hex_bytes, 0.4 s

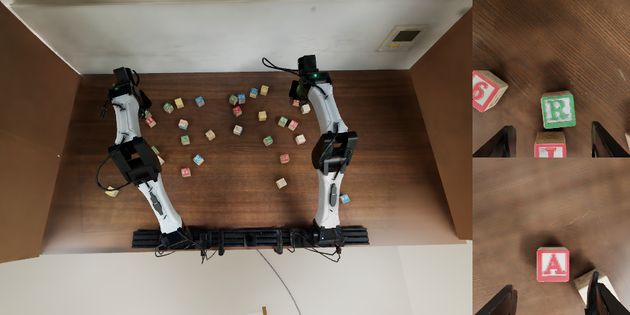R 274 849 544, 10 92 38, 97 -1 -25, 47. L -407 847 480, -28 92 29, 72 0 69, 47. Camera 933, 0 95 30, 100 0 0

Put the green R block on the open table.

80080080080080080086A8017FE7FA800800800863
